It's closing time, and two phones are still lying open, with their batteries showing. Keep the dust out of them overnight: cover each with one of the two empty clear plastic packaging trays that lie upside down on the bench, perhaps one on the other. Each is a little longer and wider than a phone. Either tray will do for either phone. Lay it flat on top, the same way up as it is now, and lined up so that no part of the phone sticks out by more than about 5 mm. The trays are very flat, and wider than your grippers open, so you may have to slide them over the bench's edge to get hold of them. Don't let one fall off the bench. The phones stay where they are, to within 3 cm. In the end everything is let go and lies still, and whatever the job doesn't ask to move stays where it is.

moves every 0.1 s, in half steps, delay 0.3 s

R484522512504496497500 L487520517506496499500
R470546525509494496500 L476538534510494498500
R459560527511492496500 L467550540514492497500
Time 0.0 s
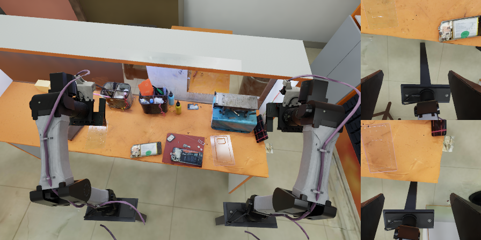C560 R591664335502588548600500496087 L415665342502589545600500497087

R470534510509496496500 L478528521512494498500
R471530510511498496492 L481522518514496497495
R468534521518500496492 L478522529518496498495
R460550523518498496500 L471534537520496498500
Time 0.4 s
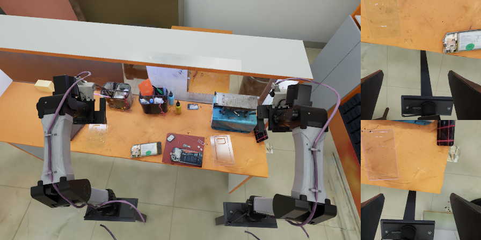C560 R586673340500587550600498502087 L411674349500588547600499501087

R472534512512500498500 L480524523514498497500
R474534512510502498500 L482524520512500498500
R470536523516502499500 L476526534518498498500
R461548527518502498500 L469538539518498498500
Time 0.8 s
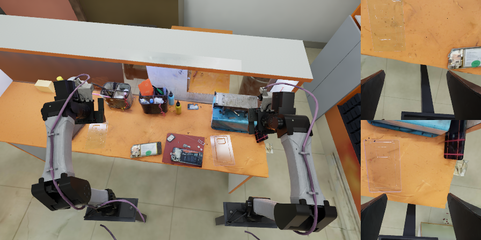C560 R580683344500583556600496506079 L406682355498584554600499505083

R474534514512502499500 L480526523512500498500
R474534514512504499492 L481528525512500498495
R470536525518504500492 L475536538514500499495
R461548527519502502500 L468552543514500499500
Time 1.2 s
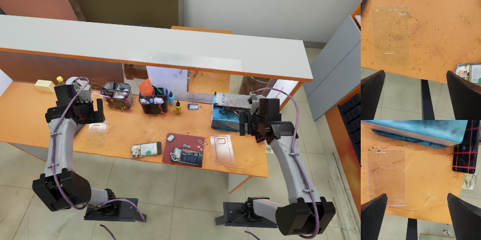C560 R575691349499579562600495508079 L402687361497580560600499507083

R474534514511504502500 L479542527507502496500
R475536516511506502500 L479544527505502497500
R469540527515506503500 L475542538512502499500
R461560529513506503500 L469552545514502499500
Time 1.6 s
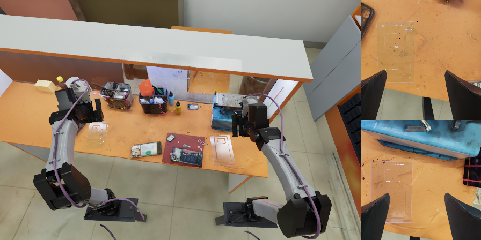C560 R569699353498574568599494509072 L398694367495575566600499508078

R477550515507506503500 L479546525506502499500
R477550515507506503493 L479546527506502499494
R471548527513508505493 L473540538512502499494
R460562531513506505495 L466552544514502499500
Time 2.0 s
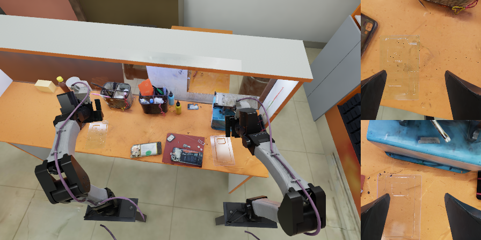C560 R563708358497568574600495508072 L393703374495570571600498509078

R474554514505506503500 L477548525506502499500
R482554512503508504500 L479548525506504499500
R482550520509508504500 L473544538513504501500
R476562521509506504500 L466554544515504501500
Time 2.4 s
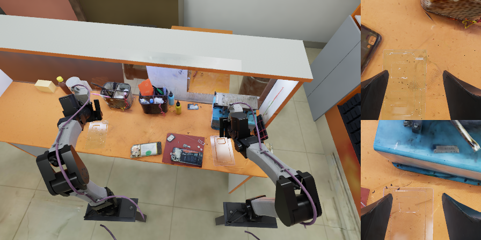C560 R558715362496562579600497508065 L389709380493565576600499510072

R486574511503506504500 L471572535508504500500
R495568507 L479570527506504499500
R501558504 L484560522504504499500
R500540502 L489540517
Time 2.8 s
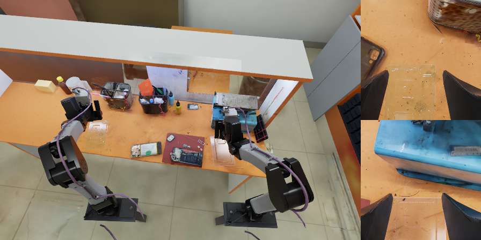C560 R554725366496557582600498506064 L384716387492559581600500509072

R500520502 L492534510
R500506502 L493528508
R499498504 L493526506
L496528501
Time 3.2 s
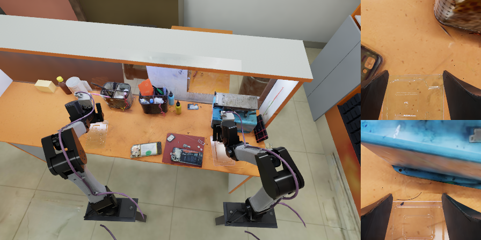C560 R553734366496558581600499505064 L382726391493557582600499509072

L496524501
L496522503
L496520503
L496522503
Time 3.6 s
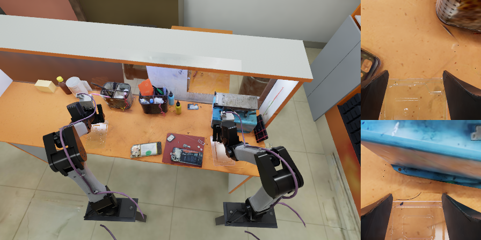C560 R554734367497558581600499505064 L381730392493557582600500509072

L496518501
L498512500
L498506500
L496504501
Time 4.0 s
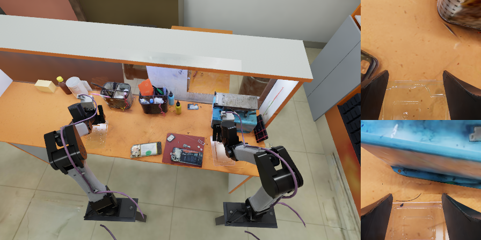C560 R553734367497558582600499504064 L381733392493557582600500509072

L496504501
L498504500
L498504498
hold
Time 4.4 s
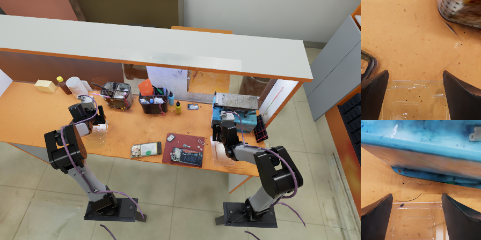C560 R553734367498557582600499504064 L381733392493557582600499509072

hold
hold
hold
hold
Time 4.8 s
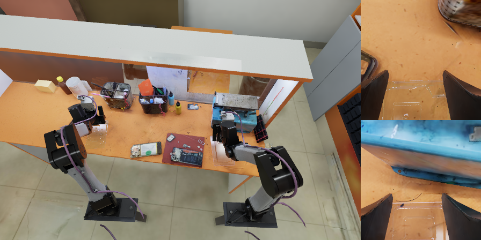C560 R553734367498557582600499504064 L381734392494557582600499508072

R500512502 L500512500
R501524504 L502524500
R502534498 L503534495
R502536491 L503534493
R502522481 L503520487
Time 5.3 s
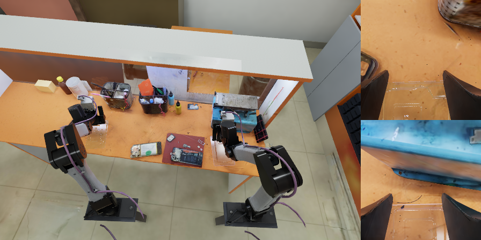C560 R553735368497556583600500504064 L381734393494556583600500507072

R502512473 L504514479
R502512459493494497500 L493514465495488497500
R498512449489490498500 L482514453491478498500
R494512440487484499500 L470516437487464497500
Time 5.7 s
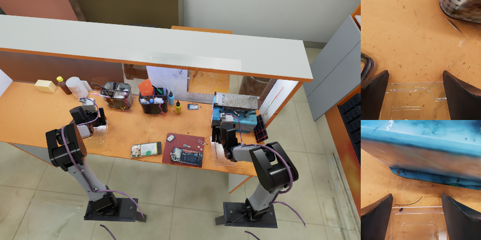C560 R553738368498555583600499503064 L381737392494554584600500507072

R490512435485480499500 L460514429485454495500
R489512427485474499500 L455514422485446495500
R486512423485472497500 L454514418485442495500
R487512427487472497500 L458514415484440493500
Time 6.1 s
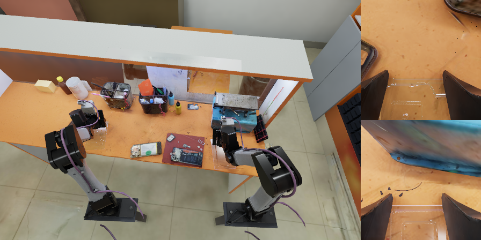C560 R553738362496557582600499505064 L380737388490554583599500512072

R486512433487472499500 L459514413484438493500
R490512443489474498500 L463514412486440493500
R491510449489478498500 L467514413486442493500
R494510454489482498500 L473514422489448494500
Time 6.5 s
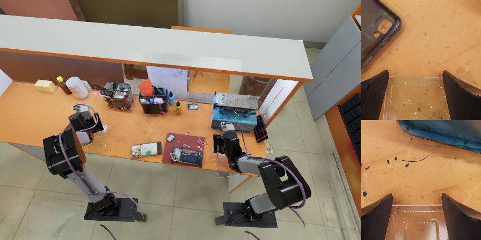C560 R553738351488561578599499516064 L375737378471559576593500535072

R497510458489484498500 L477514429491454496500
R497508468491488498500 L482514434491458496500
R497504476494490499500 L486514435489460494500
R494500489496492499500 L491512447491468496500
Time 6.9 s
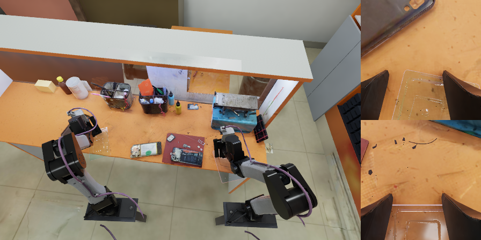C560 R552738346483563576597499522064 L372737370458562567584499554072

R492496500496492499500 L491506459493476497500
R490482510496492499500 L490504473493482497500
R486468519496492501500 L485500485493486497500
R488438519500494502500 L480488492493488497500
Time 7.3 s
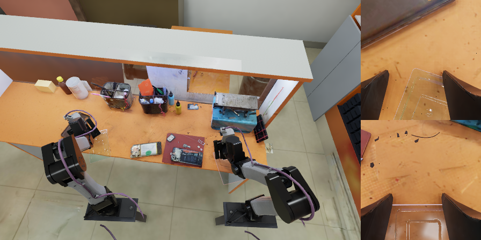C560 R552738345483564575597499523064 L370737365452563561578499562072

R490408522505494503500 L475476499496488499500
R489390527511496506500 L476472503498488500500
R510396527509502506500 L478442505505494493492
R533416513501508504500 L481412508509498484492
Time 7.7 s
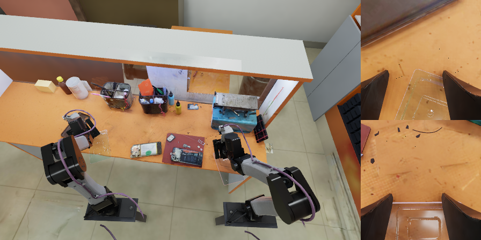C560 R552736344484571568597499525064 L370738364452567557577500564072

R547430509496510503500 L482388512516502480495
R557434508495514503500 L491384516528508478500
R567436506493514504500 L500396508531512473500
R559444508495512503500 L508422498525512474500
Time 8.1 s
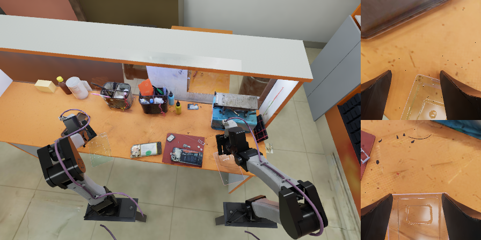C560 R555726344486573567598499521064 L368736360457575551575498566064

R559446508495512503500 L512440491523514473500
R564446503490512502500 L517444484525516472500
R560452504492512502500 L513446483524514477500
R562454505492512502500 L517452476523516475500
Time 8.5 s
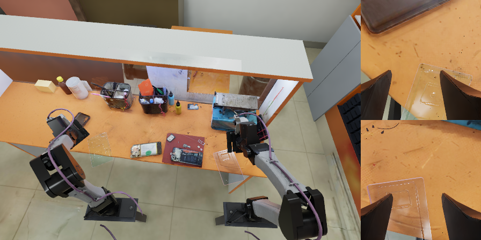C560 R567722342494580559600500510064 L368729356471577557575481563064

R567460498488512502500 L528464466521520471500
R562464501490510502500 L526470468517518474500
R564462503490512500500 L528470466519520474500
R569462498486512501500 L529470463521522473500
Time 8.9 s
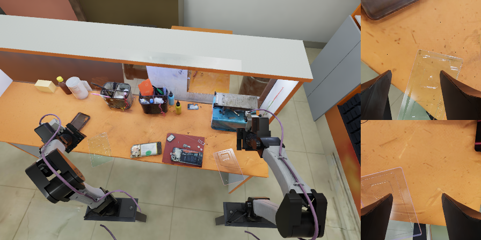C560 R578717340501586551600500499064 L369726351486576564572464559064

R566462501490512500500 L524470466520518477500
R538470506 L525472462521520473500
R514476509 L529476453522524467500
R506482507 L522478448523524464500
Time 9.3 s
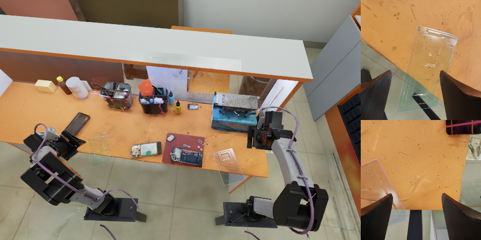C560 R589714338506591540599499488064 L372725342503573568567448553064

R506482507 L509474453530526469500
R506482507 L501470457533526475500
R506480507 L497474458536526478500
R501484506 L494490462537524480500
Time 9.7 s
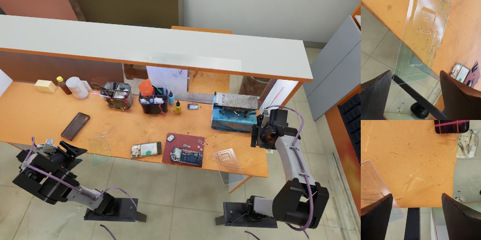C560 R592713338507592539599498487064 L378726330527567569552429548064

R499490504 L491506467536522484500
R498496500 L490532480534522485500
L490544490530520488500
L487538499526516497500
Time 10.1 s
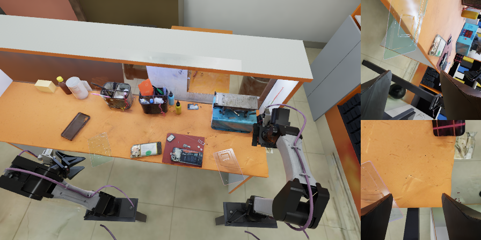C560 R593711338506591540599499487064 L382724320550548572532413536064

L488530502520512500500
L487524505518508498500
L489524504513506495500
L493522504511506494500
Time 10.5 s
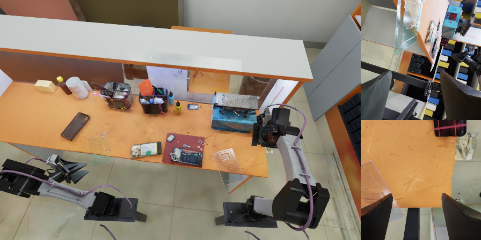C560 R593711339506591540599499488064 L383731317563532571520405524064

L491516504510504498500
L489514504508504498500
L491508506506504499500
L491510506
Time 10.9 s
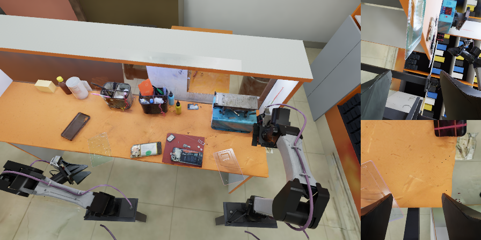C560 R593711339506591540599499488064 L384737317567523570515403518064

L491510506
L491508506
L491502506
L491500506
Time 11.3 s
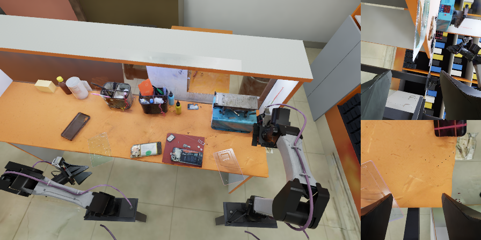C560 R593711339506591540599499488064 L384739317568521570513402516064

L489498506
L489498506
L491498506
L495498505
L498498502
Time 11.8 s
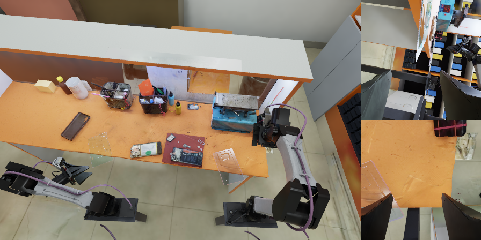C560 R593710339506591540599499488064 L383740317569520570513402516064

hold
hold
hold
hold
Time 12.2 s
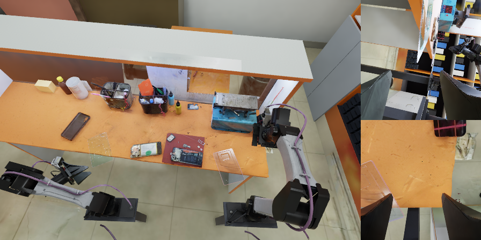C560 R593710339506591540599499488064 L382740317568521570515402515064

L506498511502508510500
L511498522503516522500
L517498531506528529500
L517490533507536531500
L514486530505540523500
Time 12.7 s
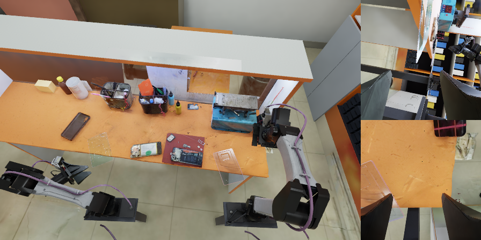C560 R593710339506591540599499488064 L383740318569522569516402515064

L508492527504544520500
L510494516503532514500
L513504505502518510500
L513506495499510504494
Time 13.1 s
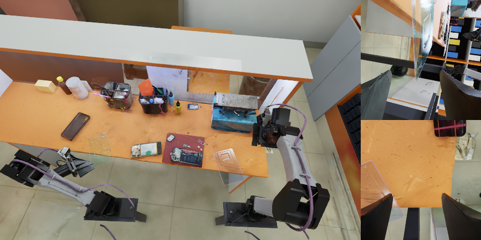C560 R593710339506591541599499488064 L386740324578527557528404508064

L509504492499506504494
L509504492498506502488
L509504492498506502488
L509502492496506503488
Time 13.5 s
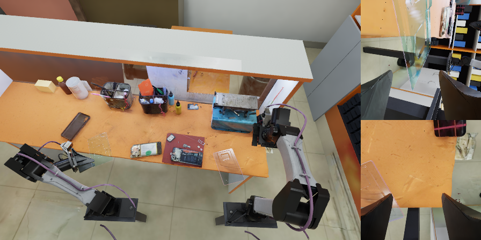C560 R593710339506591541599499488064 L387739327581529551532405504060

L509502492496506503488
L509502492498504502488
L505498495498502502488
L502496498498500502488
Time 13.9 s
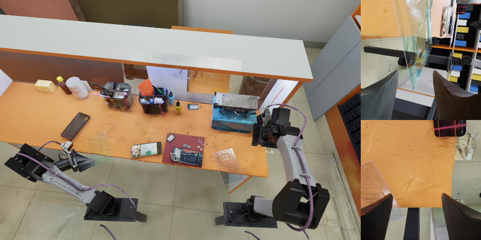C560 R593710339506591541599499488064 L387740327582529550532405503043

L498494500500500502488
L496492501500500502488
L496492503500500502488
L496494503500500502490
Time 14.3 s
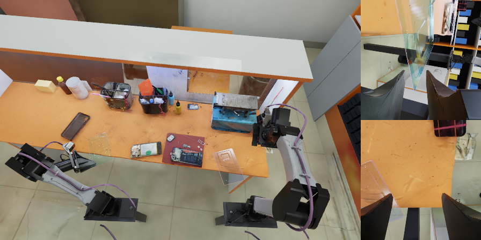C560 R593710339506591541599499488064 L389741326582530548532405504025

L496496503500500502492
L498498500500500500494
L498500500500500500494
L498504500502500502495
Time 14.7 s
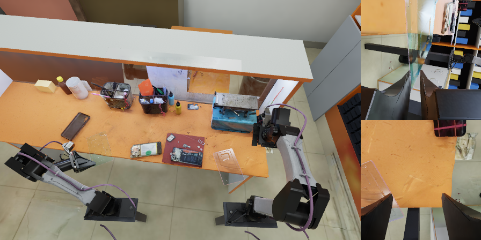C560 R593710339506591541599499488064 L388740326582531548533406504010

L498504500502500502495
L498502500502500502504
L498498502
L498488502
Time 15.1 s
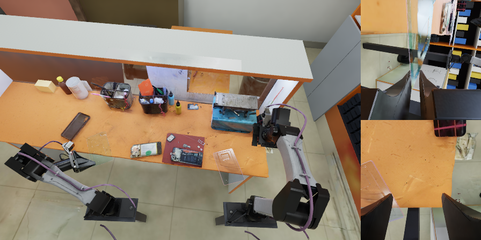C560 R593710339506591541599499488064 L389739326582530548532405505009

L498476502
L506436509496488499500
L513400516491474496500
L521374522486462493500
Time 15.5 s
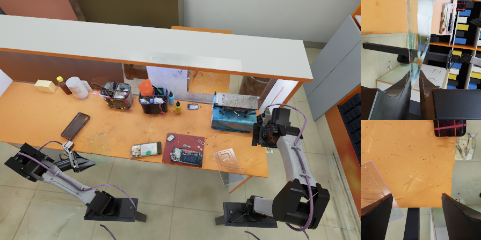C560 R593710339506591541599499488064 L388739326582530548532405505009

L521366530483454487504
L516408525486464482500
L510452518490474480500
L508486511492484479500
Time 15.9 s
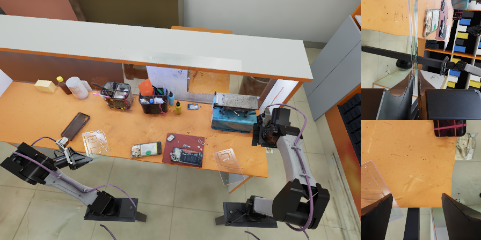C560 R593710339506591541599499488064 L391721328575536556536407511004

L508496507494490483500
L504498507498492488500
L504498507498492490500
L503500505498494490500
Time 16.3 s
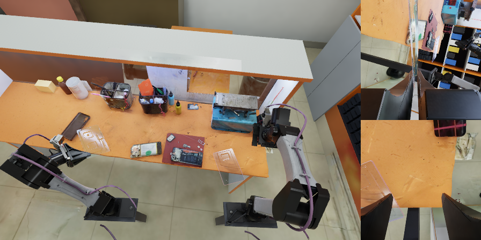C560 R593710339506591541599499488064 L391715329571535560531407518004

L501500504499496494500
hold
hold
L502504498
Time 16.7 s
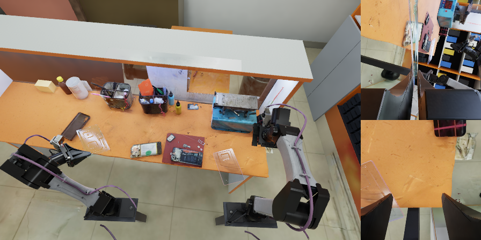C560 R593710339506591541599499488064 L391715330571533562528406519004

L502504498
L502504498
hold
hold
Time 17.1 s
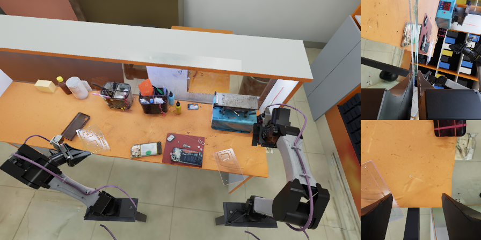C560 R593710339506591541599499488064 L392714330571533563527406519004

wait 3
L527498511
L556494521
L578478529
L557462527
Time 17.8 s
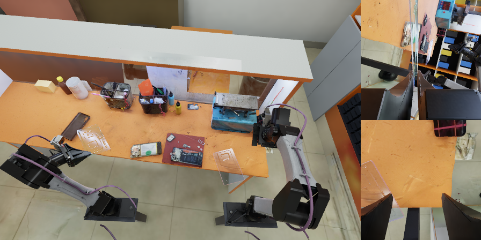C560 R593710339506591541599499488064 L392715330571533563526406520004

L555458529500492498500
L563468530499492496500
L575464527494494493500
L579460526494492489500
